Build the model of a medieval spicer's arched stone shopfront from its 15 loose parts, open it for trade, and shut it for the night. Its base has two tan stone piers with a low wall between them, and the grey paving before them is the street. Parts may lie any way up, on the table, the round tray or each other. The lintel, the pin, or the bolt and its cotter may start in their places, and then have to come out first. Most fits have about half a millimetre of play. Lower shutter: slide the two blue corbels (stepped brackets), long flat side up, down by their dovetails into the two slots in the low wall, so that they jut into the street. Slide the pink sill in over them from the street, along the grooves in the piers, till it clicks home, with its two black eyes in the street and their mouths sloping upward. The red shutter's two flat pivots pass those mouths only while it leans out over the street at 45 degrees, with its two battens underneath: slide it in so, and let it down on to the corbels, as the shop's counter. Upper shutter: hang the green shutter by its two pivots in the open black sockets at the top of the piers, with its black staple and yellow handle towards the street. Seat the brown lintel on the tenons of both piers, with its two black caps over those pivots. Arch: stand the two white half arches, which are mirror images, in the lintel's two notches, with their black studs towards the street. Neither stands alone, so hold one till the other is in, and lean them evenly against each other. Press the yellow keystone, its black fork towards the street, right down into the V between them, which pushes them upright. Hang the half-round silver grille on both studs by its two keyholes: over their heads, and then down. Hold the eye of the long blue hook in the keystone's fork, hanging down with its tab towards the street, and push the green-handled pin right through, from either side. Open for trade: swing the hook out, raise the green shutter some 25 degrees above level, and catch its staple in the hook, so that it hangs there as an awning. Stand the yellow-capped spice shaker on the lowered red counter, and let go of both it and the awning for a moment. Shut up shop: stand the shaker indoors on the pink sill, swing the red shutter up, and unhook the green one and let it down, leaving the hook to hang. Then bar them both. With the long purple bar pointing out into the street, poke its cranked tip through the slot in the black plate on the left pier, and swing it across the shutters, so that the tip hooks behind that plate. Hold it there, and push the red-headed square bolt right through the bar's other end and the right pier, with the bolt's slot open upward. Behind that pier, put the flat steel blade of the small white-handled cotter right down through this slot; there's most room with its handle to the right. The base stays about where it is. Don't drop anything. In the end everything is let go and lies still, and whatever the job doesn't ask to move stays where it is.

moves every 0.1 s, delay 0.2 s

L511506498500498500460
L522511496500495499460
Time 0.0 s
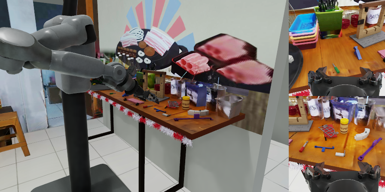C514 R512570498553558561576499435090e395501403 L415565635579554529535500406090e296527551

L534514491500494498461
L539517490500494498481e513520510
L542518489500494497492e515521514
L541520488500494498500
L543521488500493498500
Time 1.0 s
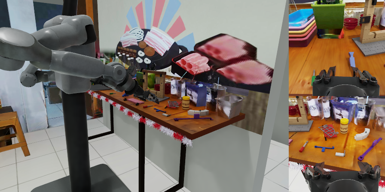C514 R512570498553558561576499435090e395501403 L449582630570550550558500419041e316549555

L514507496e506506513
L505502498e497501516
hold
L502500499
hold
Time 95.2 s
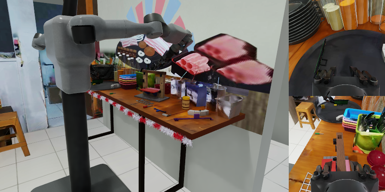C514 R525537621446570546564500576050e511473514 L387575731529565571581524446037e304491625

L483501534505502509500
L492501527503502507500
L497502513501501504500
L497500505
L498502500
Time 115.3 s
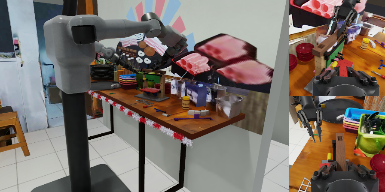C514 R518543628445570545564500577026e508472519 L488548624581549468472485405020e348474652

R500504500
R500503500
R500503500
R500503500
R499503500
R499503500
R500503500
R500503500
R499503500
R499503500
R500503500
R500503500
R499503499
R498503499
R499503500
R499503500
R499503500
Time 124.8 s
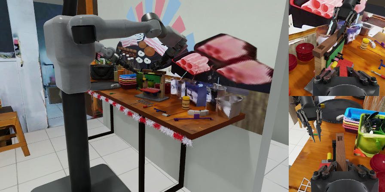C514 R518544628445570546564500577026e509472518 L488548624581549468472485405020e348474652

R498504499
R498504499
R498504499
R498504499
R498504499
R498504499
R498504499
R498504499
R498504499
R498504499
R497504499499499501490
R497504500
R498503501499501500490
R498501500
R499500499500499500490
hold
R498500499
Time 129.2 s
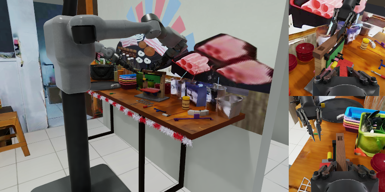C514 R518545628445570545563500577027e508473519 L487548625580550468471486405024e347474651

R504500499 L454507521515509507505
R506500499 L454507527516510507500
R506500499 L454508529516510508500
R505500499 L456510533516511508500
R505500499 L458510535516512508500
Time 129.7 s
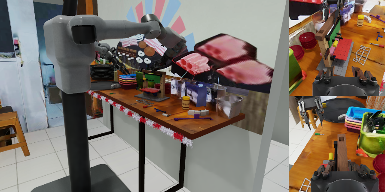C514 R517546628444570544563501578037e508473520 L463553636567568472455507411049e332475646

R510494495 L460512539515512508500
R514488491 L462513541515513509500
R521481488 L465515544514513510500
R523477485 L468515545513514510500
R518480480501501498512 L471517548513515510500
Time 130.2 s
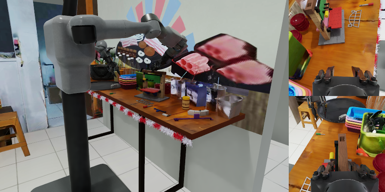C514 R518544626444570543562502578037e508472518 L444559653550584478435520427049e326476644

R512484476501501497512 L473518549513515510500
R506491470500500496509 L475520551511515511500
R502494468499500495500 L477522551510515512500
R500497463499499494500 L480522554510515512500
R500497458499498493500 L481523553509515512500
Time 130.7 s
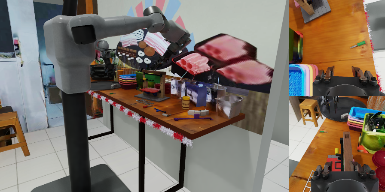C514 R521538616446573543561499579049e511465507 L430568677529595486413519454049e334472647

R503499450498497492500 L486519545507512510500
R504500445498496491500 L490515536505509508500
R507503441498496490500 L494513531503507507500
R508505440498496489500 L495513530503507507500
R513508441497495489500e492482456 L496511527503506505500
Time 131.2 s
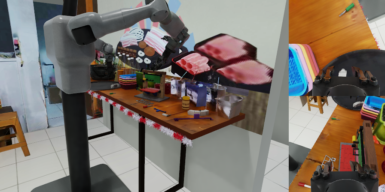C514 R520539593454581536555495584049e513454487 L423577698510599493403508478049e351468652

R515509442497495490500e491485460 L496509523503505504500
R521513444497495489500 L497507518502504504500
R524515446497495489500 L499506514501503504500
R528519450496495490500 L499504509
R531521453496495490500 L499502504
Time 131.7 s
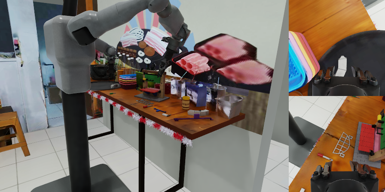C514 R526546565467591525543490590049e510448468 L422581709501600497401501488049e363469653

R536523458496495491500
R538524461496495491500
R542527464496495491500
R542529466496495492500
R545531469495496492500
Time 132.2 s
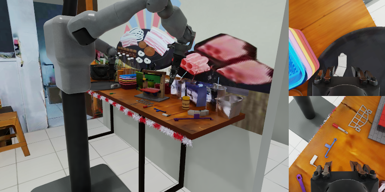C514 R542557544481597515529491595049e509449461 L421582711500600497401499489049e365470654

R546531471495496493500
R546531475495495493500 Le496503500
R547532477495496493500 Le495503500
R542528483496497494500
R538525487496498496500
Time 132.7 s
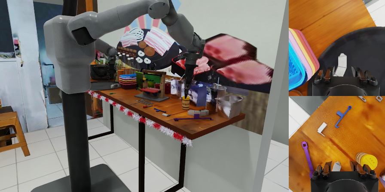C514 R564572530493600505517496598049e512455465 L422582710499600497401499489049e365470654

R530519491497498497500
R525516493498499497500
R515508496
R507502498
R503499500
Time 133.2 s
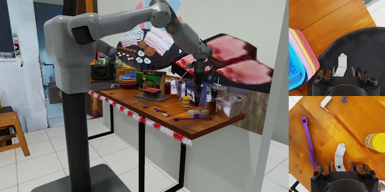C514 R578583526499600500513500599049e515463474 L422582710500600497401499489049e365471654

R503498499e500503495
R503498499e500503495
R503499498
R503500497
R503499498
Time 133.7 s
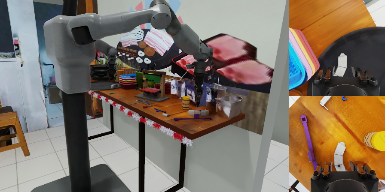C514 R579583526499600500512500599049e516464474 L421582710500600497401499489049e365471654

R503499499
hold
hold
hold
hold
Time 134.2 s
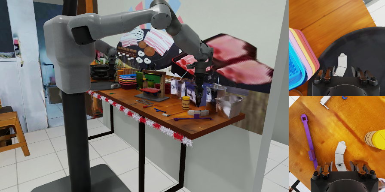C514 R579583526500600500513500599049e516464474 L421582710500600497401499489049e365471654

R500509499 L500510499
R499517498 L501518498
R497521496 L500520498
R498517497 L501515499
R499513498 L500512499
R500510498 L501509499
R500508498 L500507500
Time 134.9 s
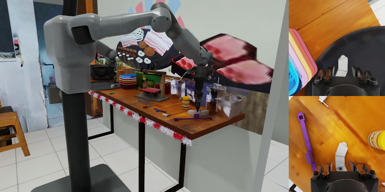C514 R579590525500600500513500599049e516467474 L422589710500600497401500489049e367474654

R500507499 L500507500
R500507499 L500507500
R500507499e501508498 L500507500
R500505499e501507497 L500505500
R500504500 L500504500
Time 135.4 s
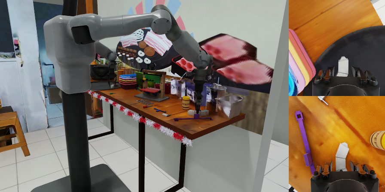C514 R579593525500600500513500599049e517469475 L422593710500600497401500489049e368475654

R501504499 L500504500
R500503499500500500463 L500503500500501500463
R500501500500500500463 L500501500500501500463
R500500501500500500472 L500500500500500500473
R500500500500500500487 L500500500500500500487
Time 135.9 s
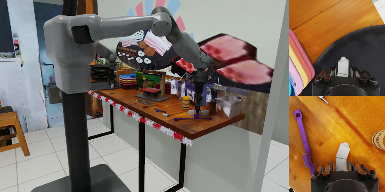C514 R579595525500600500513500599032e517471475 L422594710500600497401500489032e368476654

R500500500500500500487 L500500500500500500487
R500500500500500500487 L500500500500500500487
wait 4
R500491500 L500492500
R500483500 L500483500
R500471503501499499490 L500473502
R500466504 L499469503501500498490
R497462510504495496490 L491473507503501496490
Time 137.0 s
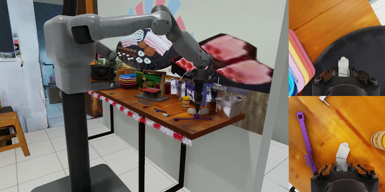C514 R578590525499600500513500599025e516468472 L421589710499600497401499489026e365474654

R495461516507492493490 L482479510504501495490
R489458524510490491490 L476484511504500494490
R487456527511488489490 L477485512504500494490
R482452534513485487490 L477484512505501493490
R480449537514483484490 L476482512507502492490
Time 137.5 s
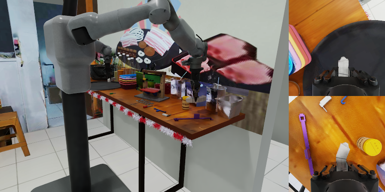C514 R576574531510599510500490600025e513460461 L413579715506600503401506490026e350471652

R479450539514483483490 L473476511510503489490
R478452539513484482490 L473470511513504486490
R478456539512484481490 L481466506516505484490
R476458540511484480490 L489464501517506483490
R477462539510485479490 L500463494519508484490
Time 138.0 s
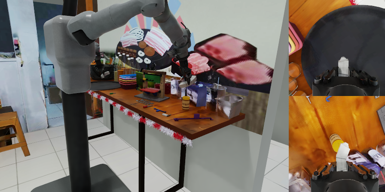C514 R567551549532588536466475591025e505456442 L396569722522595521403524497026e322479640

R476465539510486478490 L503462493522507485490
R476470538509487478490 L510462486523508485490
R475474538507487478490 L512462484524507486490
R475480538506488477490 L518464480525507488490e477517457
R474484538506489476490 L522465476525506489490e481510461
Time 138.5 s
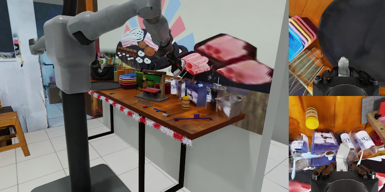C514 R557533569551562559436482575025e503459437 L394554720548573549412543521026e299502616

R473490537504491476490 L526470471525506491490
R473493537504492475490 L529472468526505491490
R472496540503493475490 L535475464525504493490
R472501539502494475490 L538477463524502494490
R471503541502494475490 L542478462523502494490
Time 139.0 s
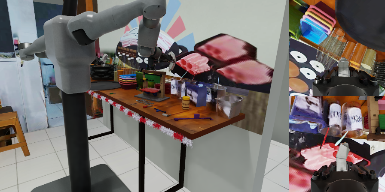C514 R548523587563527572423508564025e509458451 L405537709562534571422540549026e292510599

R473507539502496475490e516525568 L543481462522502495490
R474509540503498475490e512537568 L545484462520501497490e516501533
R475511540504499476490 L546485463519500497490e523506538
R478514534502500481490 L545488464516500498490
R481514527501500485490e499543534 L543492467514499499490
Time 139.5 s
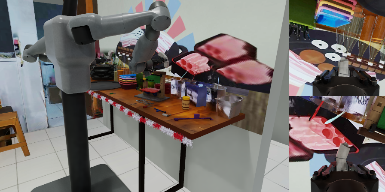C514 R538521604565491575433539563025e516467481 L425527693563498577425521562026e297514604

R486510520502500489490e499542515 L543491468514499499490
R493509512503502492490 L544493468513499499490e540553497
R497505507501501496490 L547495467512498500490e545555492
R497501505e500518491 L550496467511497500490
R500497501e502520482 L551498466510498501490
